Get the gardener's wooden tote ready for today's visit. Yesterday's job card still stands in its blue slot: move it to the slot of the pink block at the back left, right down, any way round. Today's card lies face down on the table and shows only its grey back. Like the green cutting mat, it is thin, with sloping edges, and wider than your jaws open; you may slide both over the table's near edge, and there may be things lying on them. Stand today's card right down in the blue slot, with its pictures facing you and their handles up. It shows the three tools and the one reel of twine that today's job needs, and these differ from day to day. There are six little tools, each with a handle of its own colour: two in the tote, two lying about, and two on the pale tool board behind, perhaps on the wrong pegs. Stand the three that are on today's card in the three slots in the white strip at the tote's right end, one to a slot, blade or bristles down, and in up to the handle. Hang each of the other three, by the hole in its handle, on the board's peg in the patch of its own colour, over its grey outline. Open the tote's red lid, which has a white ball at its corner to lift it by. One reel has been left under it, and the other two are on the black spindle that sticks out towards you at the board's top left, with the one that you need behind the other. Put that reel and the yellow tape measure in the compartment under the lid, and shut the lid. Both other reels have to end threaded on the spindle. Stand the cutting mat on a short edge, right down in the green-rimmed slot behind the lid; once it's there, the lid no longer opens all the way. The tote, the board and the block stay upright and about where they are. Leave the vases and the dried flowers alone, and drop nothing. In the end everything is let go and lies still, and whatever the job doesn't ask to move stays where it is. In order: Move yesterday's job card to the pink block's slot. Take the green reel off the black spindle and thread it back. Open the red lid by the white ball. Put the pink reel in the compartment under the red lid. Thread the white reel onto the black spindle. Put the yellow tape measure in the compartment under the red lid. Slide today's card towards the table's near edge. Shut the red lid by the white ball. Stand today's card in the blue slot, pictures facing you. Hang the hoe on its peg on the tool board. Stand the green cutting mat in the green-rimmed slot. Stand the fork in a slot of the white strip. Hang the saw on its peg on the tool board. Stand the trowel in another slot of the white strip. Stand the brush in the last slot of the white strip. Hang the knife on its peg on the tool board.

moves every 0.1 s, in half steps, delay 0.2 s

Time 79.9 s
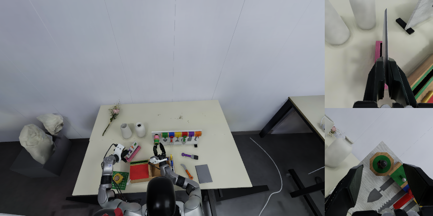C550 R483727359467473590569428504058e537738297 L433742357545557569585497447004e420717282

R490488515
R490488513
R491488507
R490488503
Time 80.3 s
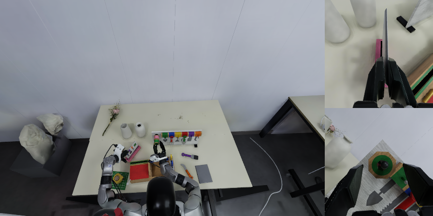C550 R483727363467473590569428504058e537737298 L432742357544558569585498448004e420717281

R490486498
R490486498
R488486498
R491486496
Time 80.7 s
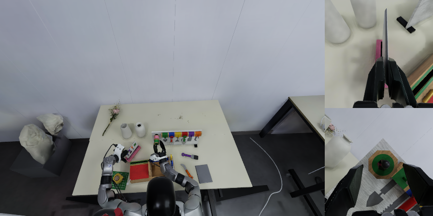C550 R483727364467473590569428504058e536736299 L432742357544557569585498448004e420717281

R493490497
R494494498
R496494499
hold
